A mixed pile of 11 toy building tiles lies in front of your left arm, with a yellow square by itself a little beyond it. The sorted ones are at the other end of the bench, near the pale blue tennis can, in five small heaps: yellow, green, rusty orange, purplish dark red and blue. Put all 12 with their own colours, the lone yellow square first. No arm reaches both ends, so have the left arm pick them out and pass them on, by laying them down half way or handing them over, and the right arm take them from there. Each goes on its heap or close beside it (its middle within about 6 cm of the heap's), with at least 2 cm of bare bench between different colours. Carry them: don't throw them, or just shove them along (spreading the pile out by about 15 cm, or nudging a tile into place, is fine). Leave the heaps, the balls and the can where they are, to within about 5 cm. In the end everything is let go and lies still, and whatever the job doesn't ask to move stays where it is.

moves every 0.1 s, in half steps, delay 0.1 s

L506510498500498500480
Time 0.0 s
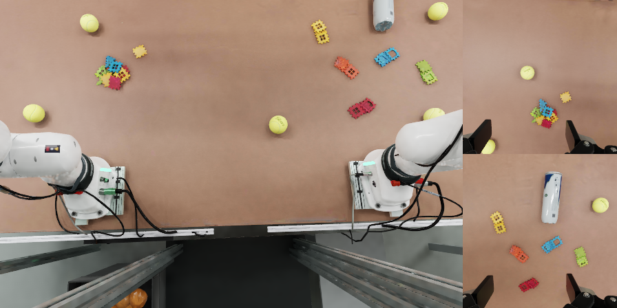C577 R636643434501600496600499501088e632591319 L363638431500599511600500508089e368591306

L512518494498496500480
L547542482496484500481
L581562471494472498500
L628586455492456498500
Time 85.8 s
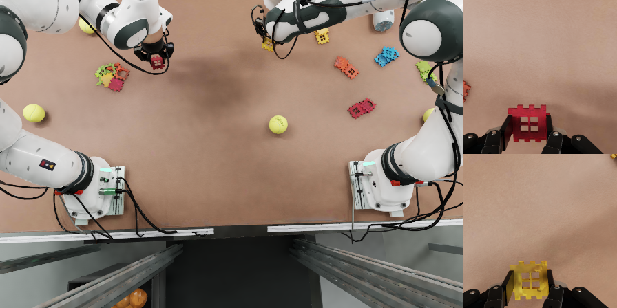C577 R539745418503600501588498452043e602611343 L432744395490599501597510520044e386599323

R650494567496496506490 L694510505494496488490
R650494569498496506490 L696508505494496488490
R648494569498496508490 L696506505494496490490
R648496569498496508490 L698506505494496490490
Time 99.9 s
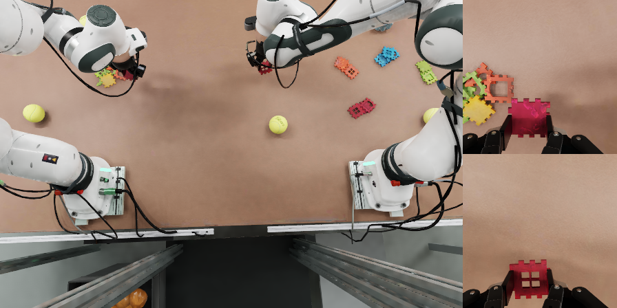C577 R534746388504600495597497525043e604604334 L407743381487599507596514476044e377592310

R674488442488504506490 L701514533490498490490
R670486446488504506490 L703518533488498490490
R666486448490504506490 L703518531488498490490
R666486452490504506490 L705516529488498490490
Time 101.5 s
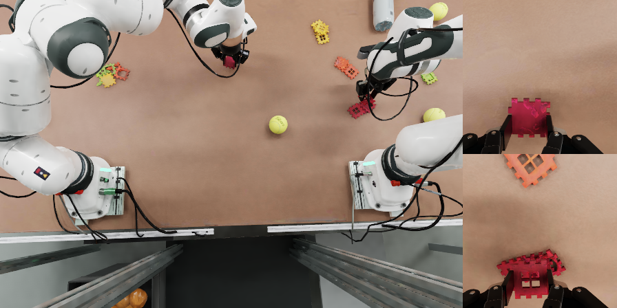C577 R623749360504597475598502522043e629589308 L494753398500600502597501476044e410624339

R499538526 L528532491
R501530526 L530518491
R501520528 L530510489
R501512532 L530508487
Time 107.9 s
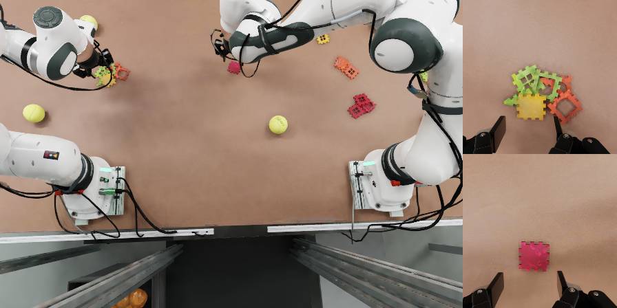C577 R498747397500600500597500476068e587621342 L373743383493599511586500552061e368590304

R504494496
R504494496
R504494496
R504494496
R504494496
R504496496
R504498494
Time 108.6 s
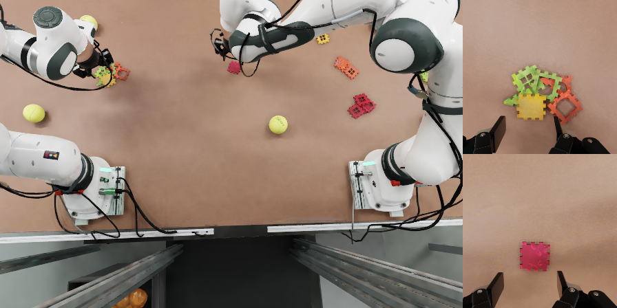C577 R498746397500600500597500476068e587621342 L373743383493599511586500552061e368590304

R504500494
R504502494
R504502494
hold
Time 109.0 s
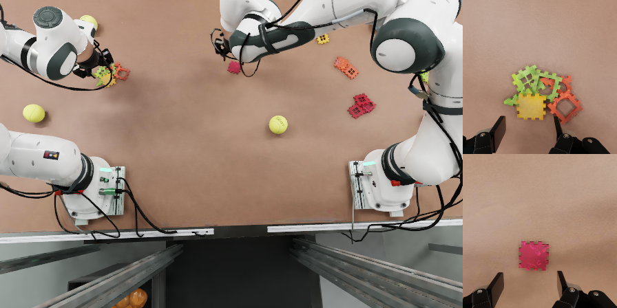C577 R498746396501600500597499476068e587620342 L373743383493599511586500552061e368590304

hold
hold
hold
R496500502
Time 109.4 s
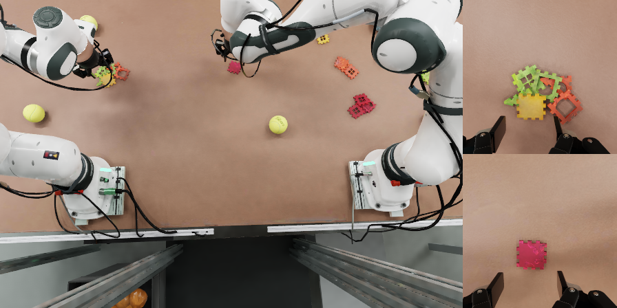C577 R499746396501600500597499476068e587620341 L373743383493599511585500552061e368590304

R496502502
R496502502
R498506504 L502502502500496500500
R500510508500502502500 L504502504500492500500
R503518514500504502500 L514502513500472498500
R507528520500506502500 L523500519498454498500
R507538520500506500500 L541500528496436496500
R505546518 L555500534496424496500
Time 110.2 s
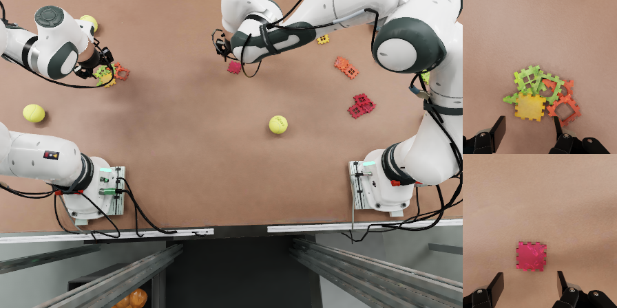C577 R500747397501600500597499476068e587620342 L374743384492599510574499567061e369591306

R499552514 L565508536496418496500
R496552512 L567516536494416494500
R494550512 L557538528494430494500
R493546514 L545556522494442494500
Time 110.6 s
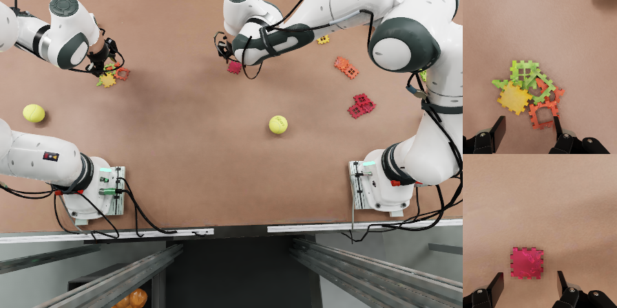C577 R501752397501600499597499475068e586622343 L381744388490599507545499589061e371592310

R493540514 L532568513494464496500
R491534516 L524574509496478496500
R491528516 L518564509498490496500
R491524516 L514554509500494498500
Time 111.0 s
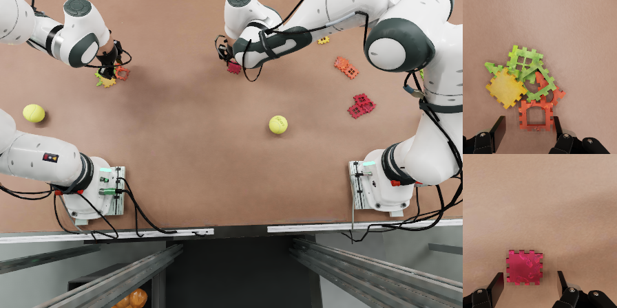C577 R501757397500600498597499475068e586624344 L384754389491600502527501596061e373596321

R489522516 L510536508
R489522516 L508520510
R489522516 L508510510
R489522516 L508504508
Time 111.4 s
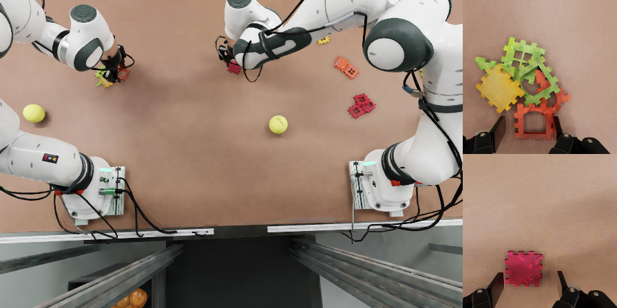C577 R501757396500600498597499475068e585625344 L385759389491600501526501597061e375599326

R489522518 L508504508
R489522518 L508504506
R489520518 L508502506
R489520518 L508502506
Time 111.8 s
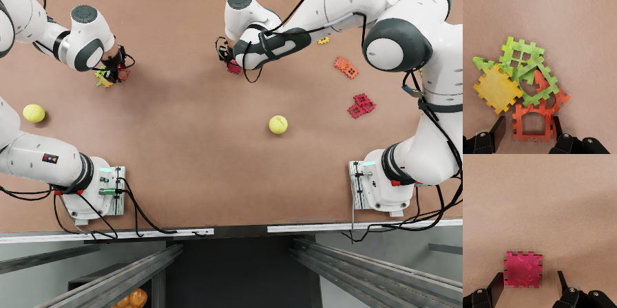C577 R501758396500600498597499475068e585625345 L385760390491600501526501597061e375599327

R489518518 L508500506
R489516518 L506500506
R489516518 L506500506
R489516518 L506500506
